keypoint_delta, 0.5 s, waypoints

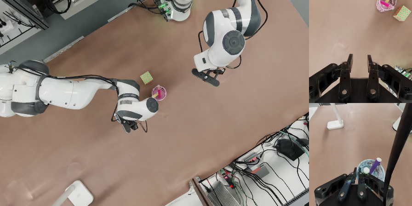R -166 1239 -55, -45 86 -25, -49 0 87, 8. L 235 979 207, -1 100 1, -89 -1 46, 32. Camera 1382, 0 100 4, 100 0 0

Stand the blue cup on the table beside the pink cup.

R603537567496498499501498484 L501500498496500502504500498
